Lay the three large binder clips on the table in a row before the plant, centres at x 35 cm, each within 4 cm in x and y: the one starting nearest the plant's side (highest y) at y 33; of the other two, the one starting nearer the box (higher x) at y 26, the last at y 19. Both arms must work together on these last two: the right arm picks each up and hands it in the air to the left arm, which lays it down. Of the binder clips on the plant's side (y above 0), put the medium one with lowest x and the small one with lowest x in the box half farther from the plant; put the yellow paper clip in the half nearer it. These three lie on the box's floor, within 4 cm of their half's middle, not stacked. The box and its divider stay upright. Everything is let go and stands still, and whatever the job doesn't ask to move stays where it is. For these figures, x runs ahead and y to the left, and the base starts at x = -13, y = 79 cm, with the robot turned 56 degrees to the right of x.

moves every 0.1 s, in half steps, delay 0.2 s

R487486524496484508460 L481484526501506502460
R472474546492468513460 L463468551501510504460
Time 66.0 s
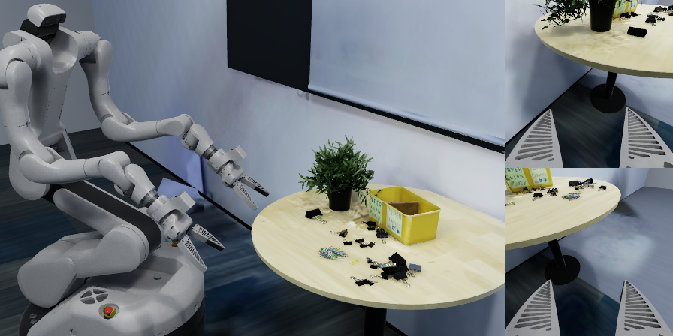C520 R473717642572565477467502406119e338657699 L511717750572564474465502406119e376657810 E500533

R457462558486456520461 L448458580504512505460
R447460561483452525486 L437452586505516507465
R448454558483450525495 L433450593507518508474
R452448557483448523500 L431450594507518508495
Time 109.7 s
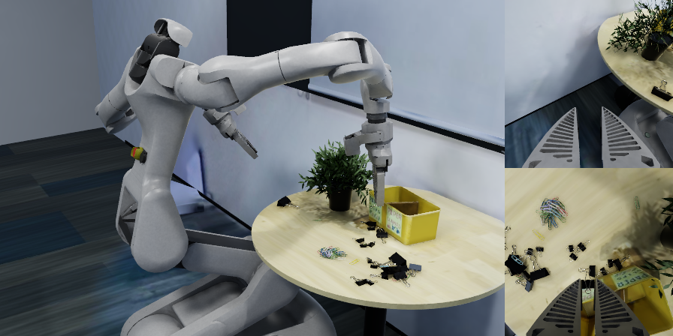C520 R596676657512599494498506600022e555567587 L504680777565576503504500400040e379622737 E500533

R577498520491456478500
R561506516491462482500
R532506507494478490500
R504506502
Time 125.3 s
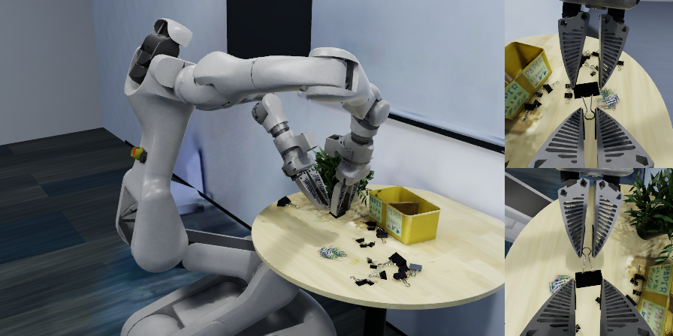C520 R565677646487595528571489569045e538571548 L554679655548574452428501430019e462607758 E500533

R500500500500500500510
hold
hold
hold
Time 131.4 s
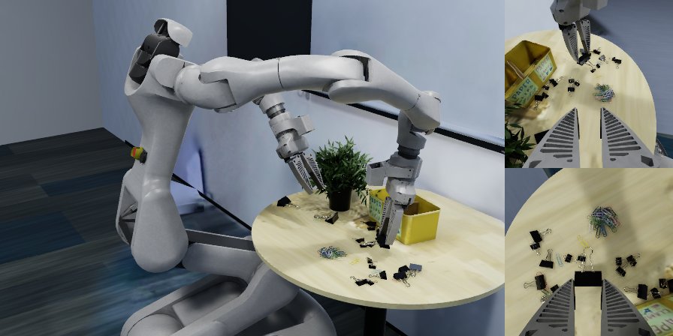C520 R591689626485599502497498600048e553575573 L549668660544579457430500428039e465595761 E500533

R431466551503558512500
R430466548503558512500
R429466550503558512500
R438470545502552510500
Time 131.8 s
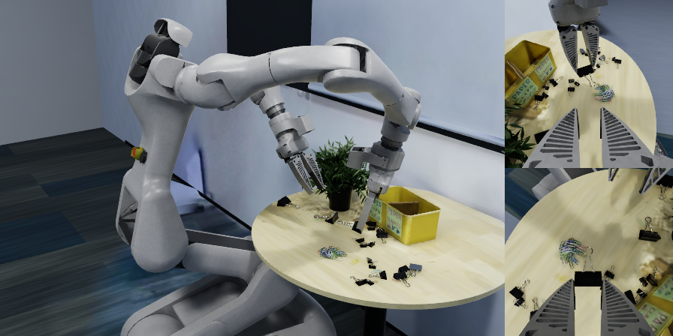C520 R576683638478597512538497592048e549567565 L549668660544579457430500428039e465595761 E500533

R445474540503546508500
R472484522500526504500
R493494505500506500500
Re498508495
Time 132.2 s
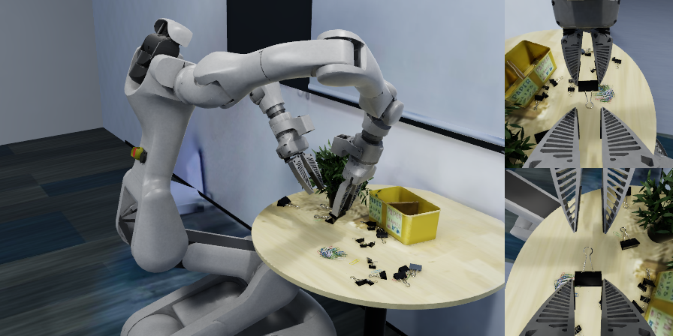C520 R564678646476595522568500574048e545563559 L549668660544579457430500428039e465595761 E500533

Re498508495
hold
R497502496
hold
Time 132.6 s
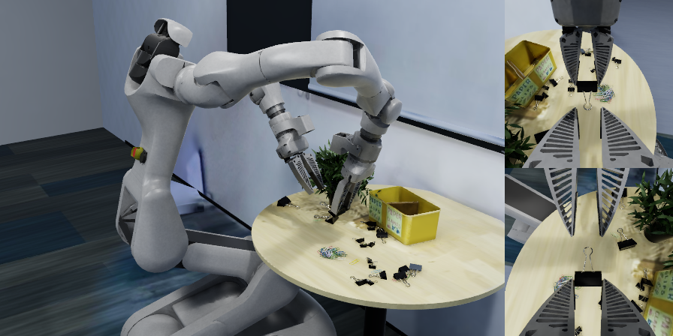C520 R565677647477595523569499573048e544563558 L549668660544579457430500428039e465595761 E500533

hold
hold
hold
hold
hold
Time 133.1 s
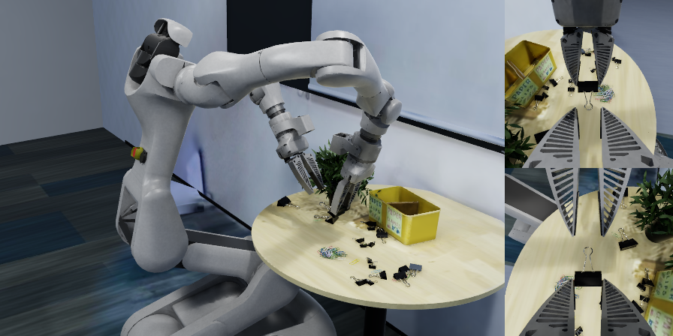C520 R564677647477595522569500573048e544563558 L549668660544579457430500428039e465596761 E500533

L510526489497500496500
L521550479493500492500
L514552476493500496500
L507540481
L512524490e509502495
L510514494e507494499
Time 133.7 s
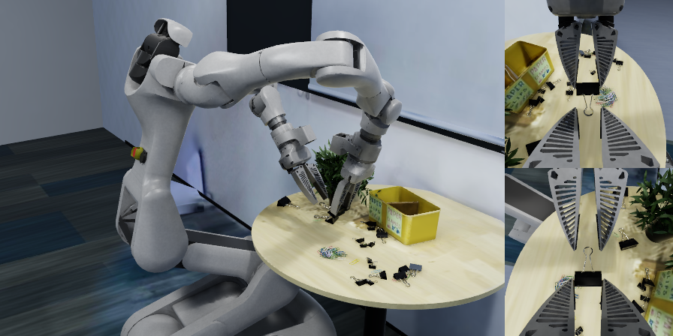C520 R564677646477595522569500573048e544564558 L552675656547576455430501428039e464601760 E500533

L514502503
L510502503
L505504503499500497469
L505502504499500497469
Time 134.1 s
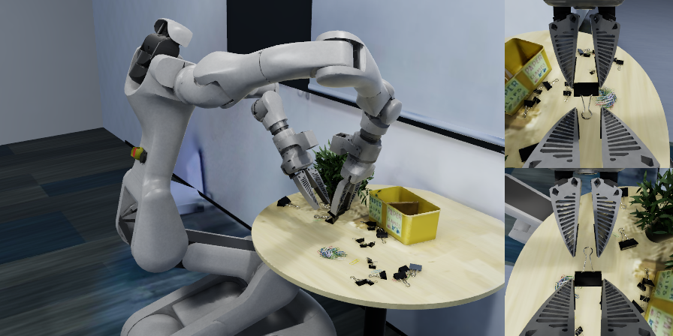C520 R564677647477595522569500573048e544564558 L553678655546576454430500428039e466601759 E500533

L498504504500500500488
L499504502501500503490
L499504502501500503490
L499502502500500500490
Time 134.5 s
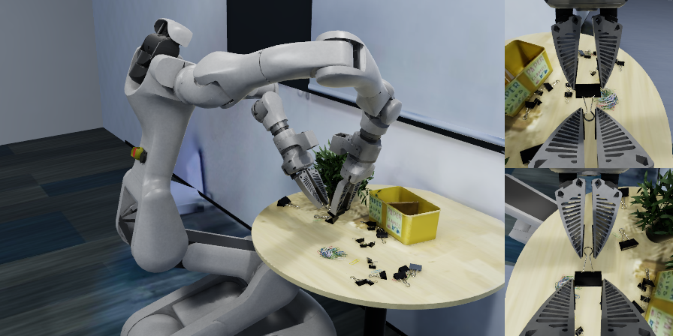C520 R564677646477595522568500573048e544564558 L554678655547575454430500428019e465602759 E500533

L498502504
hold
hold
hold
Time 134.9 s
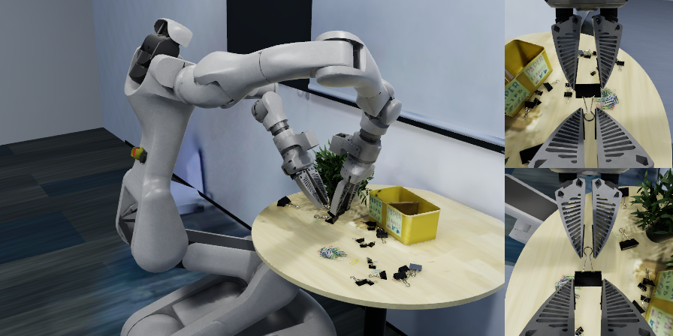C520 R564677646477595522568500573048e544564558 L554678655547575454430500429019e465602759 E500533

R502500501500500500516
R502500501500500500516
R499500502500500500509
hold
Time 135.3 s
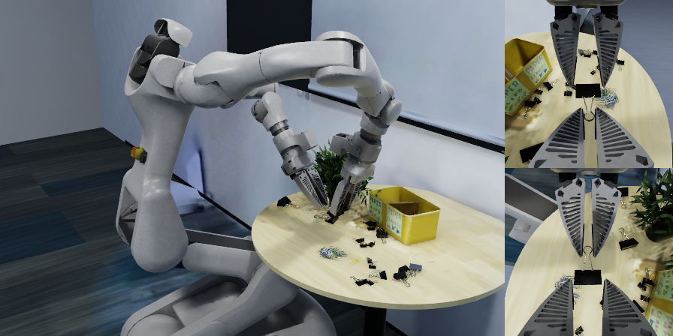C520 R564677646477595522569500573058e544564558 L554679655547575454430500429019e465602759 E500533

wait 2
R507464490
R517430479
R527476449490502488495 L481498526500496500490
R531542422481502480495 L458498553500494500490
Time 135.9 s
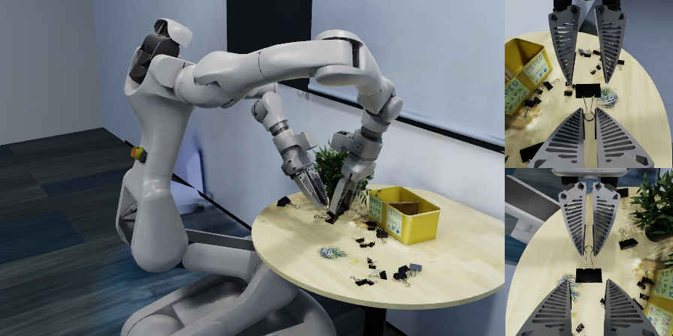C520 R565673645476595521568500573062e544563557 L554679655547575454430500429019e464601760 E500533

R524576414478502476495 L450518585501486503490
R522584417478502476495 L452534603501478503490
R515578427481502480495e497528488 L454544613503474504490
R513572433482500482495e501536489 L452546612503474504490
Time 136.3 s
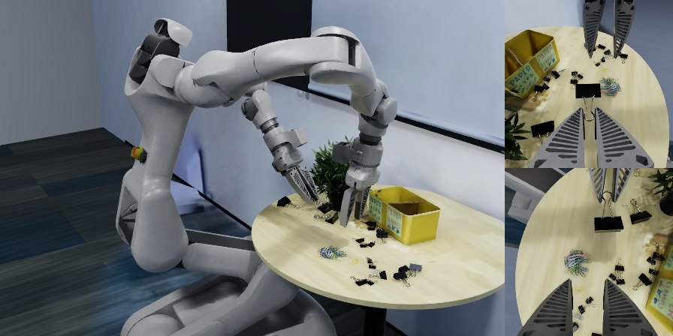C520 R571682630490599510569500572056e541561553 L547680667550575457435500424019e452599764 E500533

R499544462490502493495 L454544613501474503490
R494516486496502500495 L452542612500474504490
R500504496 L462548600501478503490
Re495516491 L476552586502482501490
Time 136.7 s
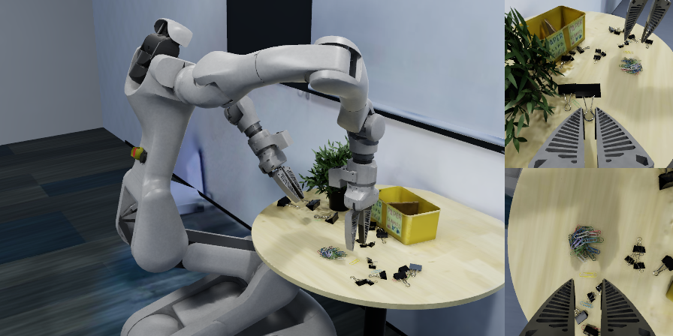C520 R573693620500600500569500572047e541566552 L538688689556577468449500414019e432593768 E500533

Re495520488 L488550552501488503490
R495504493 L503546526
L508530506
L504520500e497522496
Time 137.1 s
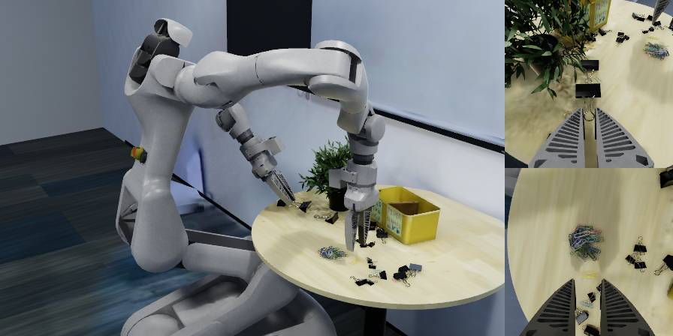C520 R573693620500600500569500572046e540567551 L534697704558577475459501409019e423590767 E500533

L501512498e495518497
L486522493
Re495514491 L492512498498500504514
Re495512491 L499504502499500502512
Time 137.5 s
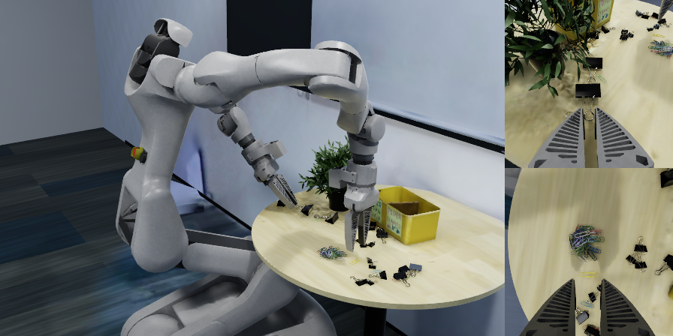C520 R573693620500600500569501572046e540568551 L535700704558577474459501409019e424593767 E500533

R497504496 L501502503500500500509
hold
hold
hold
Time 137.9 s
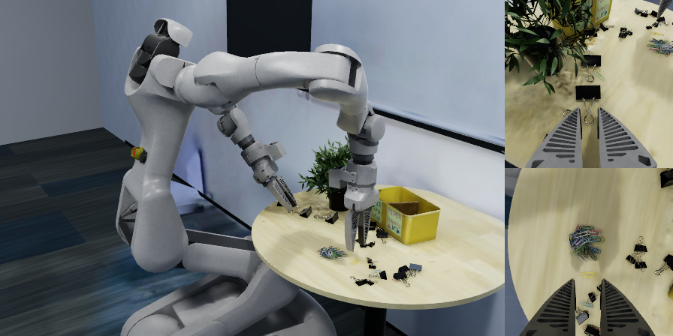C520 R573693620500600500569500572046e540569550 L535701704558577474459500409029e424594767 E500533

hold
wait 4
R499528502 L478466509
R498558504501496498500 L456430517
R495560502 L463448513
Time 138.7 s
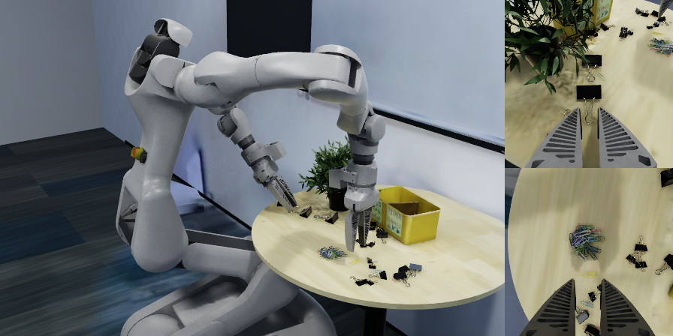C520 R573694620500600500569500572046e540570550 L534700704558577474459500409029e422593767 E500533

R493530501 L410478507499502511500e404476460
R499508502 L406510496497502512500
R504516502 L370490510496500513500e336572435
R501518503 L348470524497500512500e301588416
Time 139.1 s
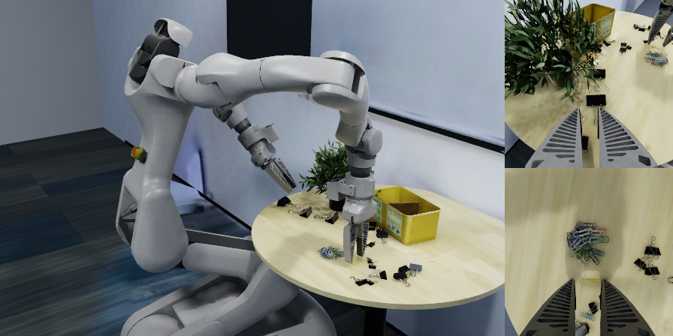C520 R572702620500600499568500573046e542573552 L534686709562575476459504409029e412587764 E500533

R497514501 L325458548497494512500e275576397
R500508504 L339480566497488514500e307548408
R502506505 L359506574500484518500e352518425
R503504504 L394524557500486518500e406500450
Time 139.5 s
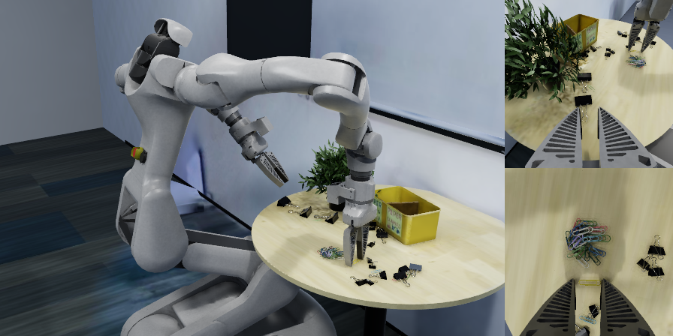C520 R572705619500600499568500573046e542574553 L525678705562573470453503412029e398594758 E500533

R501504503 L440534504496494513500
R501504503 L486510493
R501504503 L496502498
R501504503
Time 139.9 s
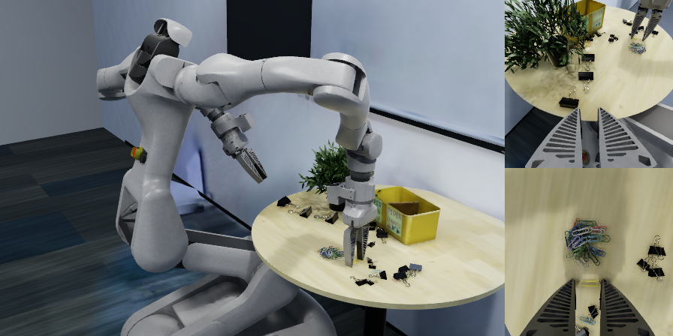C520 R573705620500600499568500573045e543574553 L510680713558577474459500409029e381597750 E500533

R501504503
R501504503
R501504503
R501504503
R501504503
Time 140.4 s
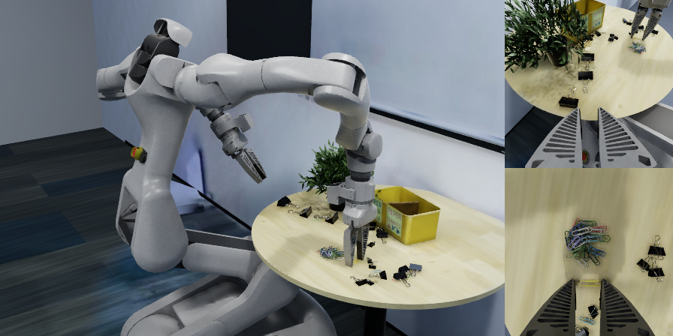C520 R573705620500600499568500573045e543574553 L510680713558577474459500409029e381597750 E500533

R502504505
R502504505
R501504503
R501502503502500501495
R501500503502500501495
R500500500500500500495
R499500502500500500495
R499502502500500500495
R500502500500500500495
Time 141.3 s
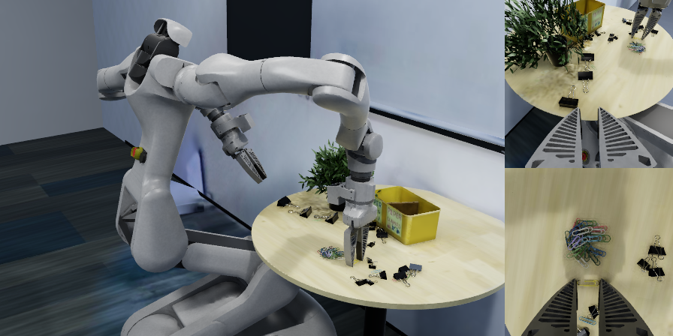C520 R572705619500600500568500573038e542574553 L510680713558577474459500409029e381597750 E500533

R500500500500500500495
R499500502500500500495
R500502500500500500508
hold
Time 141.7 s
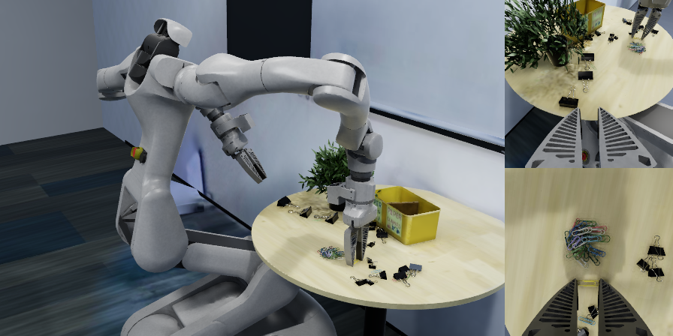C520 R573705620500600500568500573037e542574553 L510680713558577474459500409029e381597750 E500533

hold
hold
R505464507502504501500
R509426513502506501500
R534408545507516499500
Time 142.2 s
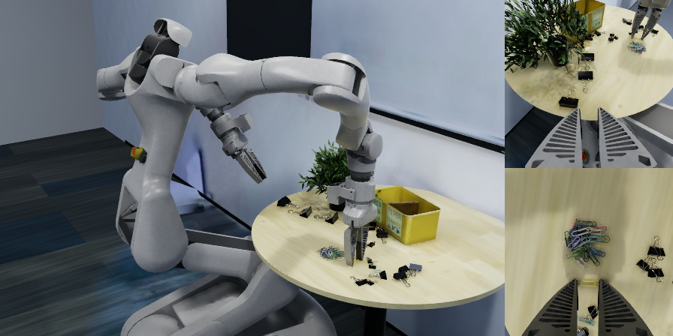C520 R572704620500600500568500573037e542573553 L510680713558577474459500409029e381597750 E500533

R554410575513526500500
R565420581513532500500
R563428580513534502500
R563444582513534502500e530506548
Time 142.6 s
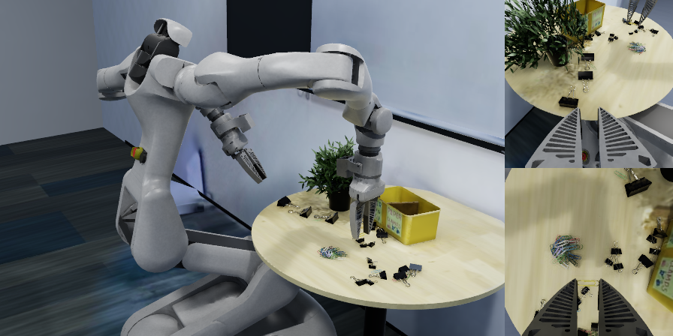C520 R579687631500600507578496563037e543569555 L510680713558577474459500409029e381597750 E500533

R566456588513534502500e533512556
R564482589513534506500
R569494596513534504500
R570508599513534502500
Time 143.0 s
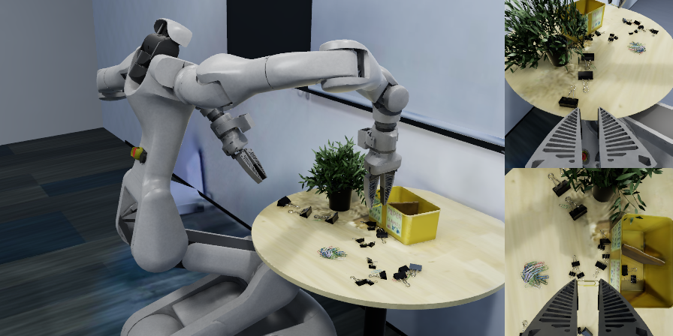C520 R593673650501598518591491541037e549569565 L510680713558577474459500409029e381597750 E500533

R569516600512532503500
R561518590512528503500
R553518579510524503500e514550576
R526516542504514502500e507536546
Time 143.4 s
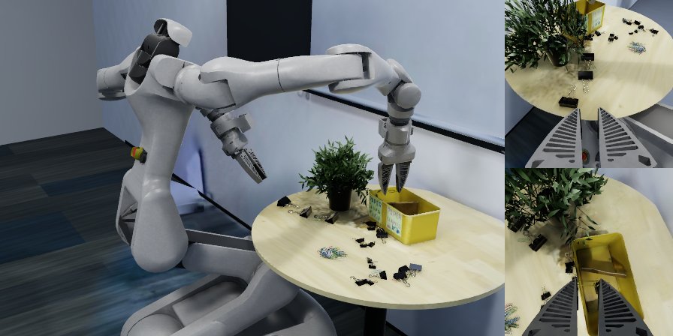C520 R609672671505596528598490517037e555574581 L510680713558577474459500409029e381597750 E500533

R501520507
R498508499
hold
hold
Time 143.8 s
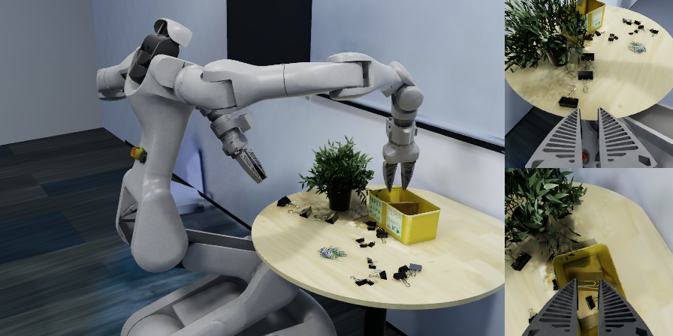C520 R613674679507595530599490508037e556580590 L510680713558577474459500409029e381597750 E500533

R503536512
R506572523
R503596530
R503602535
R502592532
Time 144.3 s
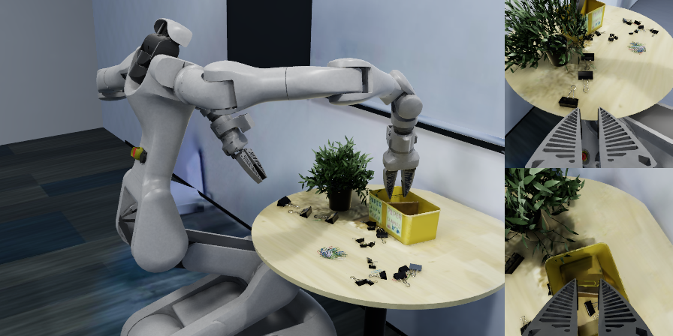C520 R615683681508595530599490507037e556585593 L510680713558577474459500409029e381597750 E500533

R499580529
R498550521
R496530513
R500512509
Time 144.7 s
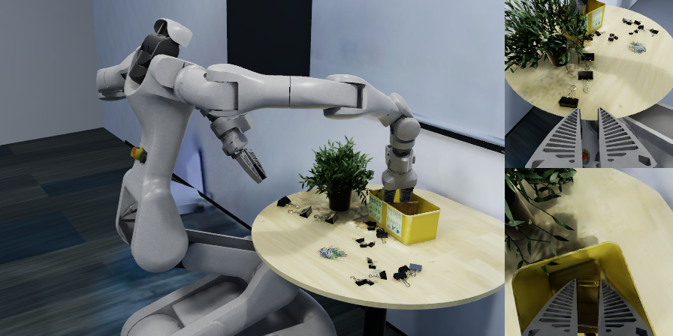C520 R616699686507595530599490507037e555595601 L510680713558577474459500409029e381597750 E500533

R501508507
R500502504502498501514
R500500504502498501506
hold
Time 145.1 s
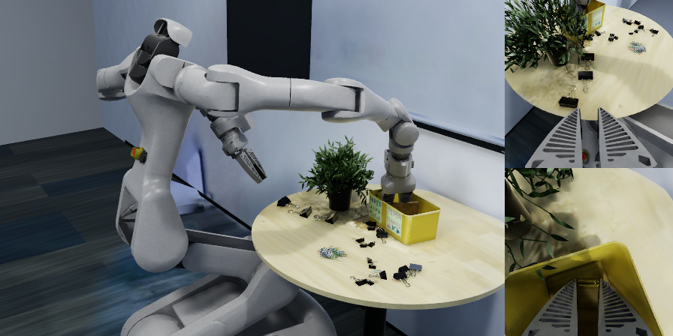C520 R616702687507595530599490508040e554597603 L510680713558577474459500409029e381597750 E500533

hold
R496500503
hold
hold
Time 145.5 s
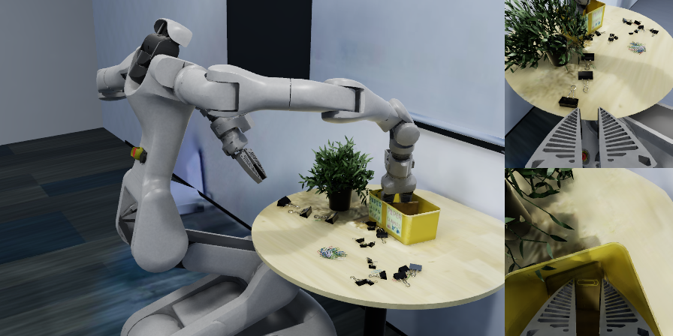C520 R616702687507595530599490508043e554597603 L510680713558577474459500409029e381597750 E500533

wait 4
R503466495
R503428488
R511400483
R511394481
R512394479
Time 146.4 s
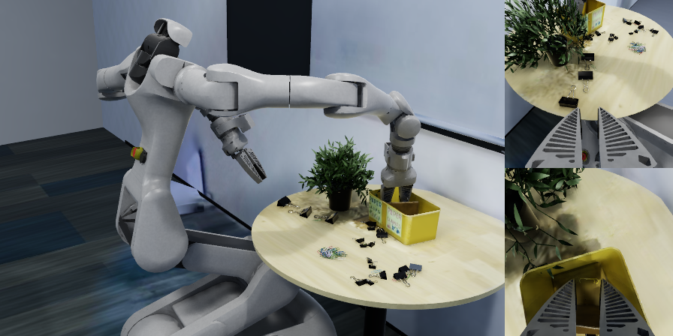C520 R615694687506595531599491509043e555592600 L510680713558577474459500409029e381597750 E500533

R512394479
R499402466
R487410454e499458444
R455450423e490478402
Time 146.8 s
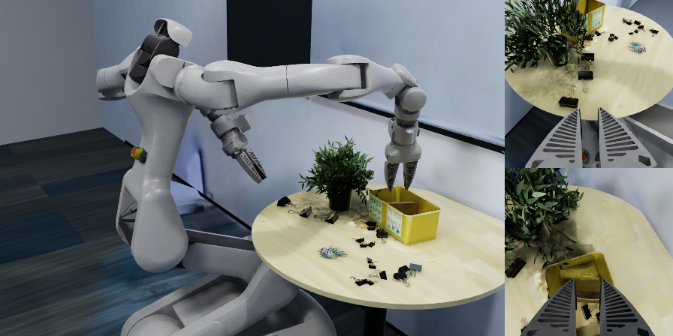C520 R616673683506595531599491509043e556581594 L510680713558577474459500409029e381597750 E500533

R430490397
R418500384
R418496384
R429490399500504500527
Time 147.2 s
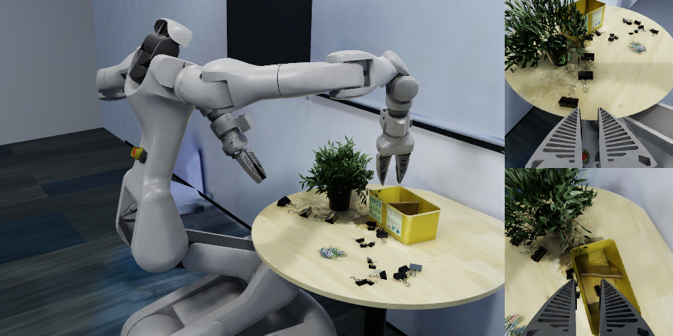C520 R604666668506595531599491510043e553576575 L510680713558577474459500409029e381597750 E500533

R437488411500504500527
R469492449499504497514
R496496480
R505498494
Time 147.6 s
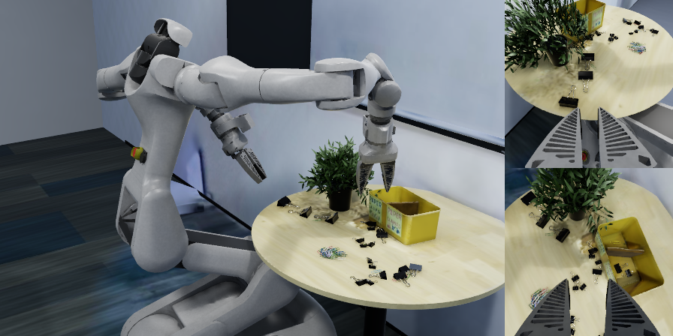C520 R589664650506595531599491509068e545577556 L510680713558577474459500409029e381597750 E500533

R504500495
R503500495e500508500
R503500495
R496508494
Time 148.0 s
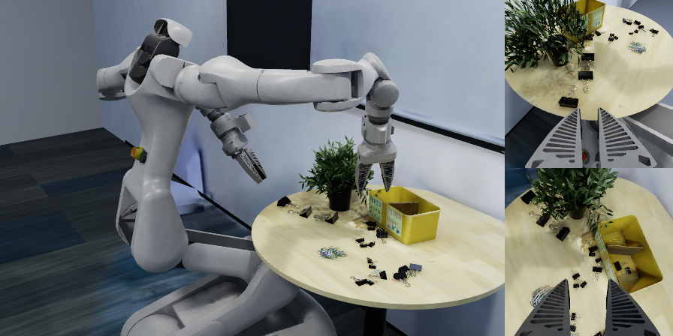C520 R590663649507595531599490509069e543577554 L510680713558577474459500409029e381597750 E500533

R498504499
hold
hold
hold
